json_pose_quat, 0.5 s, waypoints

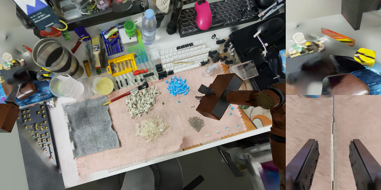R 420 -258 18, 17 26 -95, 84 -55 0, 22. L 421 465 129, 93 0 -36, -1 -100 -3, 84. Camera 322 -42 694, 14 2 -99, 1 -100 -2
{"right": {"position": [0.420, -0.258, 0.018], "rotation": [0.075, -0.867, -0.471, -0.142], "gripper": 0.022}, "left": {"position": [0.421, 0.465, 0.129], "rotation": [0.010, -0.825, 0.014, -0.564], "gripper": 0.084}}

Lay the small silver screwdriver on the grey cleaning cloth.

{"right": {"position": [0.420, -0.258, 0.015], "rotation": [0.074, -0.869, -0.468, -0.141], "gripper": 0.010}, "left": {"position": [0.423, 0.467, 0.131], "rotation": [0.010, -0.825, 0.014, -0.565]}}
